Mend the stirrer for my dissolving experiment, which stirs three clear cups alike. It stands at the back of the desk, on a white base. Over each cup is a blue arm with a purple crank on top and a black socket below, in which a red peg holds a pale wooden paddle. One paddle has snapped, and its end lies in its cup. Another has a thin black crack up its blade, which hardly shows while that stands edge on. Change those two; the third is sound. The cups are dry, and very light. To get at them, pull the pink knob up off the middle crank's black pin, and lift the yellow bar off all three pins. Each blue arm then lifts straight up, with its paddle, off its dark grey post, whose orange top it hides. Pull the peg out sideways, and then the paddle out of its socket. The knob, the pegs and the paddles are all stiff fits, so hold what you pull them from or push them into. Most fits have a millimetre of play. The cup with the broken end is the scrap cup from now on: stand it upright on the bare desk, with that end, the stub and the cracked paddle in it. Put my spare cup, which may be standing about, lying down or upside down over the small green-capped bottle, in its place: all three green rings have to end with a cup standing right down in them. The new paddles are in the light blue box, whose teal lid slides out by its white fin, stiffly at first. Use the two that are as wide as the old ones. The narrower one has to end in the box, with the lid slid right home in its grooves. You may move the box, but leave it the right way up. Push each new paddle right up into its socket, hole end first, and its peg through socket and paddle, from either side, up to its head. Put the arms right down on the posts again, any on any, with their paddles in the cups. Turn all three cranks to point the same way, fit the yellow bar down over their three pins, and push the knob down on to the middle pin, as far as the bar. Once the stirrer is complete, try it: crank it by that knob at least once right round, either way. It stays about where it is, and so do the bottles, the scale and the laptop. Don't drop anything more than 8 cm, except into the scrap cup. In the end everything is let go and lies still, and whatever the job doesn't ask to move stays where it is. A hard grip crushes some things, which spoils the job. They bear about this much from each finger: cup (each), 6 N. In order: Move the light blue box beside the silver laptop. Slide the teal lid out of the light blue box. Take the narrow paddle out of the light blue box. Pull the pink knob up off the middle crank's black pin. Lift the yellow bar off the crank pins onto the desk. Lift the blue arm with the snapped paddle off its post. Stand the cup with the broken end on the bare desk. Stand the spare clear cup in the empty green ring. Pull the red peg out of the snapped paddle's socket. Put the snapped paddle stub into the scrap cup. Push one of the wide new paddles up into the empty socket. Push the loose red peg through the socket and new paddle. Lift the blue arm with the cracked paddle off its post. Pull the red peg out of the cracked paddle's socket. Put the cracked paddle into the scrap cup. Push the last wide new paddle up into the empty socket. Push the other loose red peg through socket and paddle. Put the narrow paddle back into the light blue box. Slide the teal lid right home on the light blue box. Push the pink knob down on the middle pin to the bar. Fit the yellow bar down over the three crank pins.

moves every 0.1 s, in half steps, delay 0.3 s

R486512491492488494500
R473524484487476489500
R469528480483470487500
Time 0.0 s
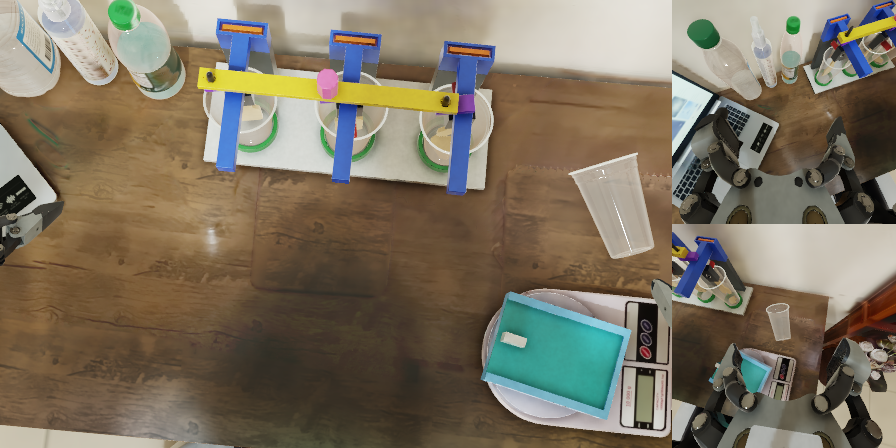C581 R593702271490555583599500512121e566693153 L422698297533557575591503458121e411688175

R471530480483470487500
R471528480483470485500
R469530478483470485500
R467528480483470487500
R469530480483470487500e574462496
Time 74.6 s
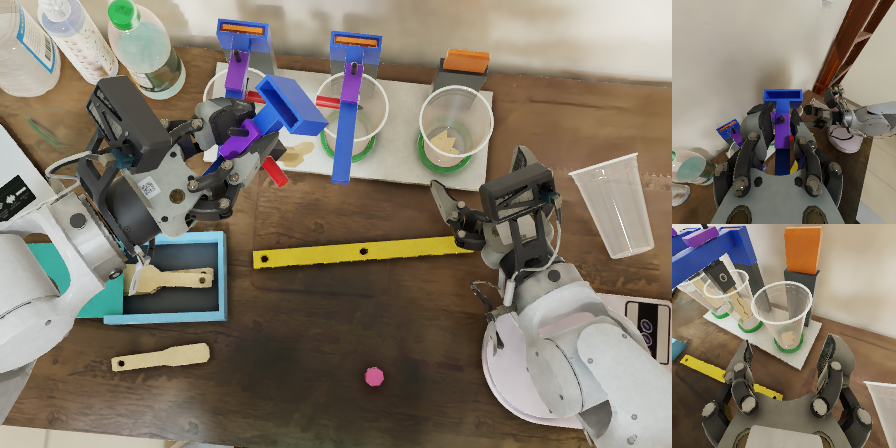C581 R539731303462529588592509537094e604679189 L485674299583507555555489417019e392684197

L441516478513522489490
L449524489506514494490
L453524489506514494490e471476510
L453520481510518493490e469474516
L453526487506516496490
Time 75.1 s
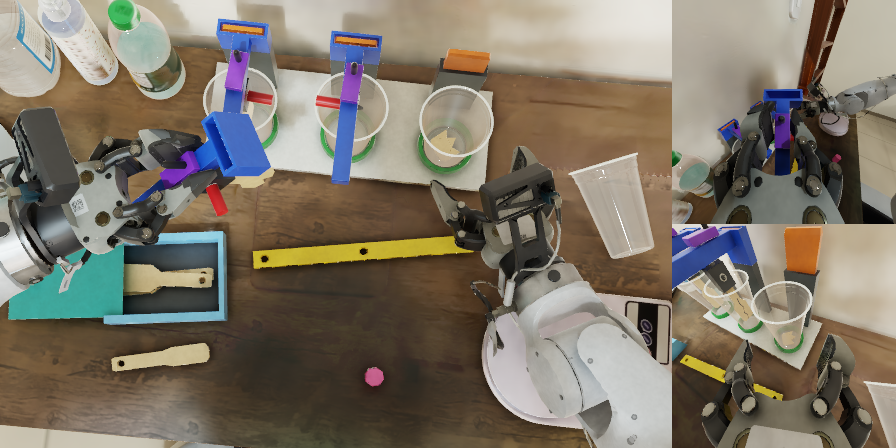C581 R539731303462529588592509537094e604679189 L472678294592496540540493408019e386679194

L474514492502510498490
L478510497504506498490
L476510493506508496490e466466526
L479516491504510498490e466464528
L484516491502508498490
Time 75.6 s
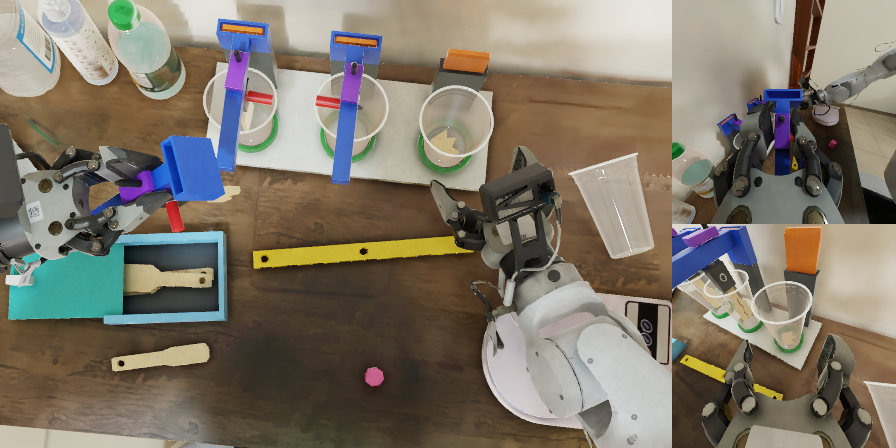C581 R539731303462529588592509537094e604679189 L463681290595488528528498404019e382675197

L486512493502506498490
L488508495e481476519
L490506497500504500490e479472523
L490508493500506500490
L490508495502506498490
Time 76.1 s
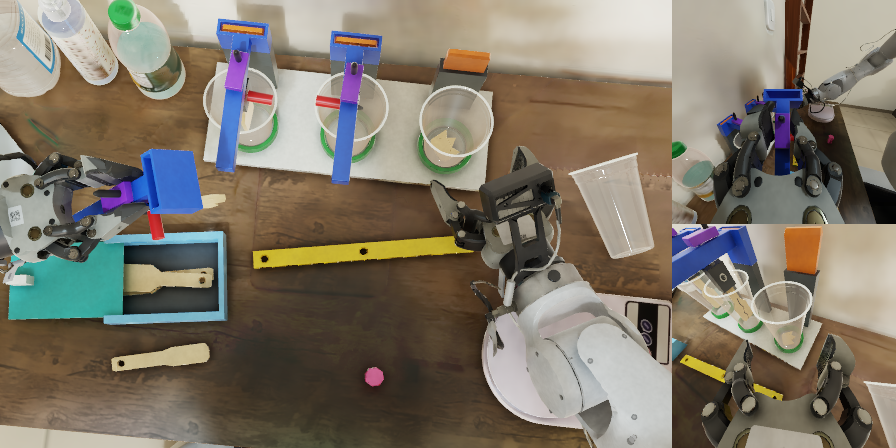C581 R539731303462529588592509537094e604679189 L459683289596484522522500402019e377670202

L490506497e487478521
L496504500e485476519
L498506498
hold
hold
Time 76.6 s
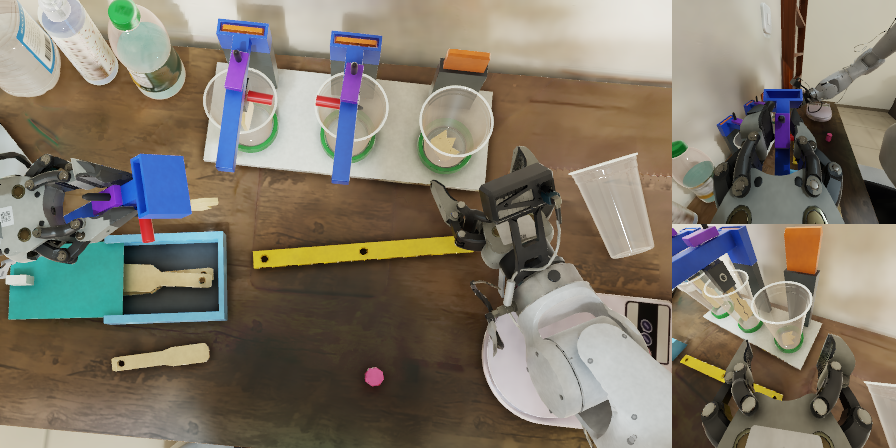C581 R539731303462529588592509537094e603680189 L457684288597483518519501402019e374666206

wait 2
R491506516
R482512533
R478510539
R480508533
R484508527
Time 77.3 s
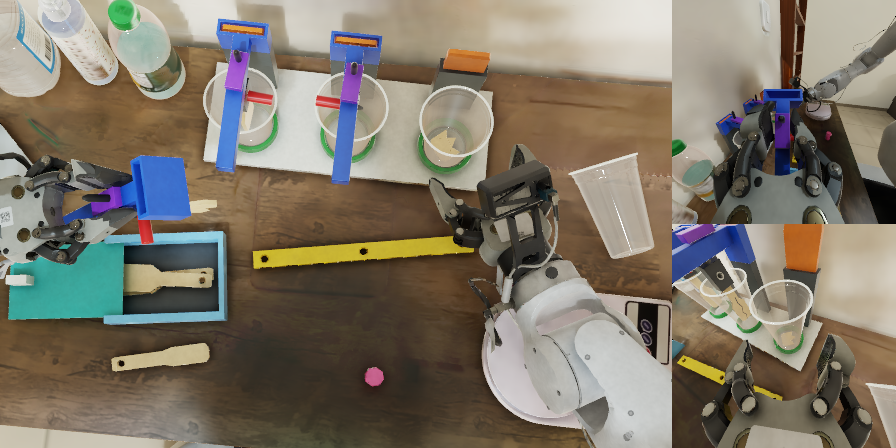C581 R538733306462530588592509537094e602681190 L457684288597483518519501402019e373665206

R491504516
R493502514
R493502514
R493502514
R493502512
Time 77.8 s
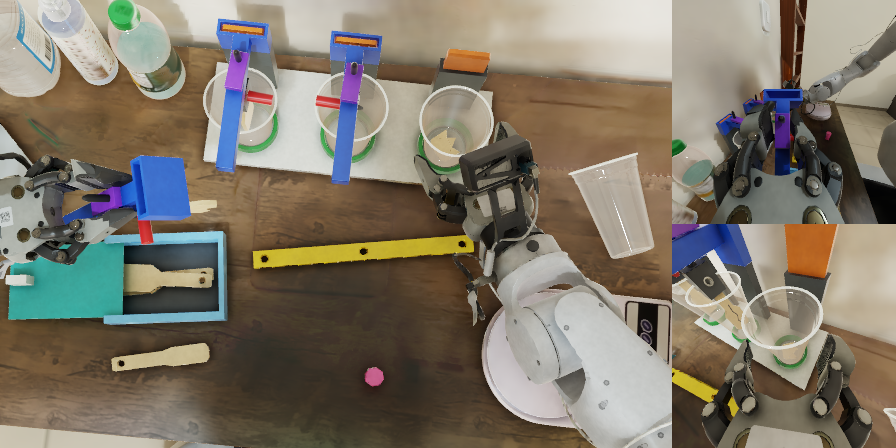C581 R535735312462529588592509537094e597684195 L457684288597483518519501402019e373665206

R493502512
R493502512
R493502512
R495502510
R498500504
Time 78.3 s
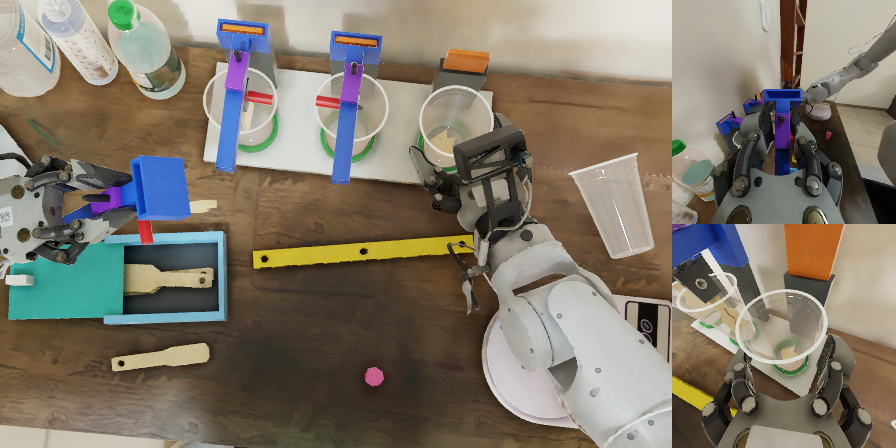C581 R534736315462529588592509537094e595685197 L457684288597483518519501402019e373665206

hold
R498498502502500500495
R498498502502500500495
R498500500500500500495
R500498500500500500495
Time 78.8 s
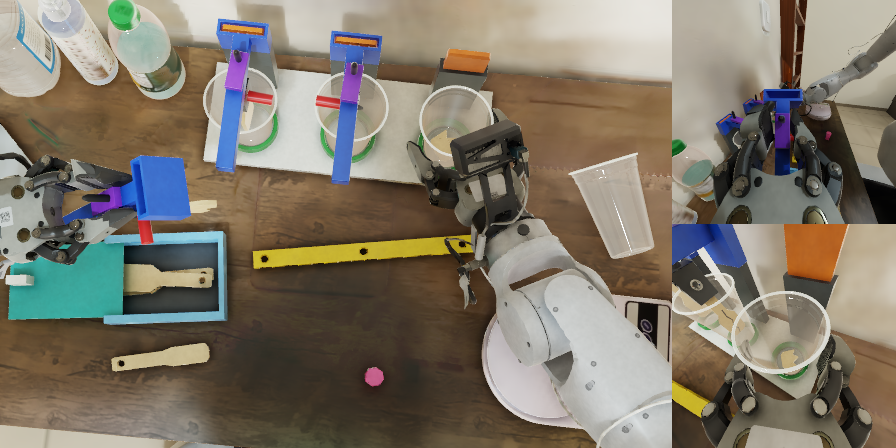C581 R534736316462529588592509537093e594686198 L457684288597483518519501402019e373665206

R500498500500500500495
R502498500500500500495
R502500500500500500495
R500500500500500500495
R500500500500500500495
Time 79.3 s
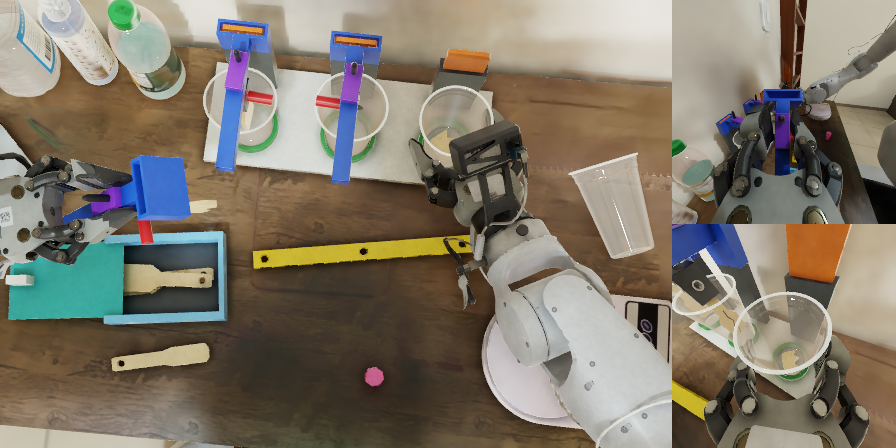C581 R533736316462529588592509537084e594686198 L457684288597483518519501402019e373665206

R500500500500500500495
R500500500500500500495
R500500500500500500495
hold
hold
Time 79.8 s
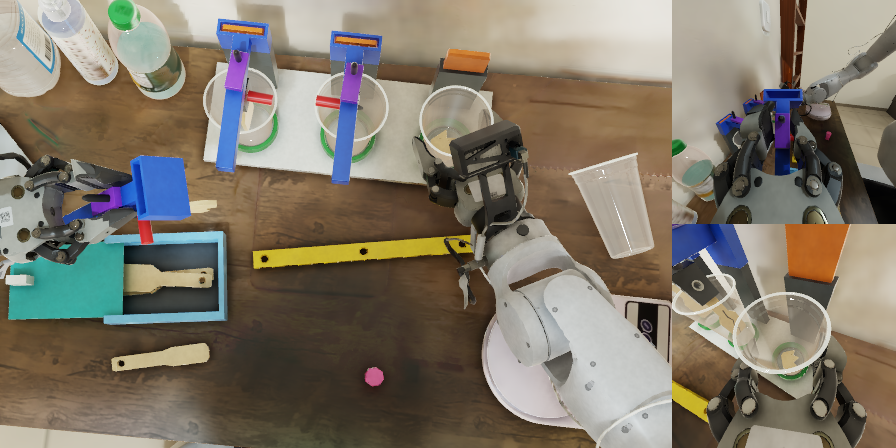C581 R533736316462529588592509537076e594686198 L457684288597483518519501402019e373665206

hold
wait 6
R500500500500500500504
hold
hold
hold
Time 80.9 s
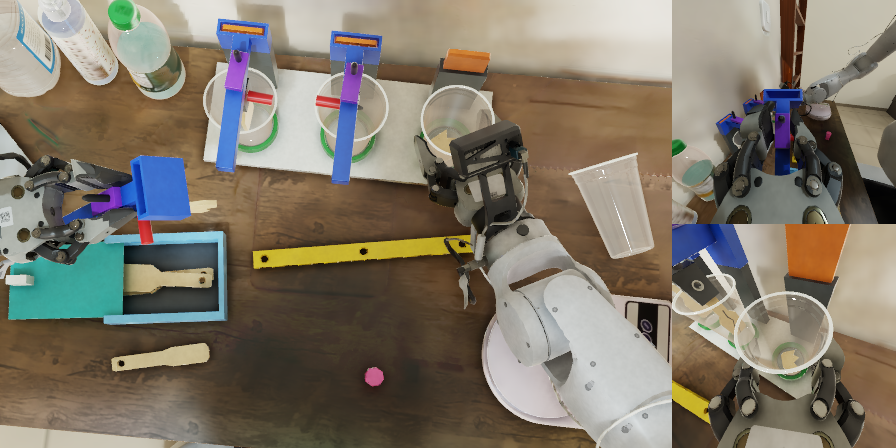C581 R533736316462529588592509537074e594686198 L457684288597483518519501402019e373665206

hold
hold
R500500500500500500495
R500500500500500500495
R500500500500500500495
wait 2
